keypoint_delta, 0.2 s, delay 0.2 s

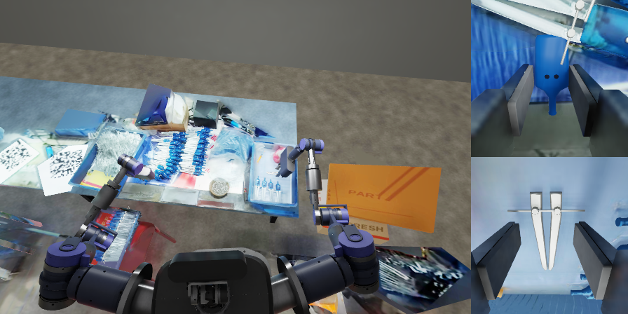R 271 1289 705, -26 97 3, -10 0 -100, 40. L -496 1301 655, 3 98 17, 99 -1 -15, 27. Camera 1320, 1 85 53, 100 -2 0

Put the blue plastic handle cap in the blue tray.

R500477500499500495500500504 L500499485473500504526500496
